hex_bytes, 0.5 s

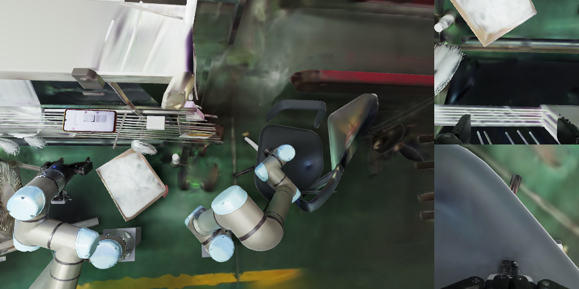R 452 1390 204, 5 100 4, -60 0 80, 1. L -411 983 132, -1 86 50, -100 0 -1, 87. Camera 1800, 11 97 20, 99 -11 0

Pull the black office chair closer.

96188C7F1800800800FEA800800800800800800014
